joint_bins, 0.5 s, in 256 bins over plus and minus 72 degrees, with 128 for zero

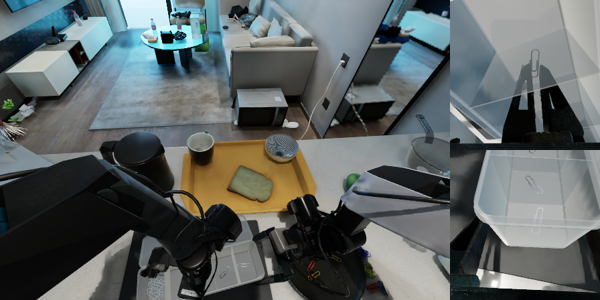R joints 22 142 -63 -24 61 -72, 298 -34 33, -19 91 -37, 98 22 1, 79. L joints -42 129 -69 17 12 -121, 268 92 29, -1 0 -100, 99 -17 -1, 7. Camera 170 37 573, 68 -1 -74, 0 -100 0

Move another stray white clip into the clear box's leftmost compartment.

128 128 128 128 128 128 157 128 125 127 132 128 128 0
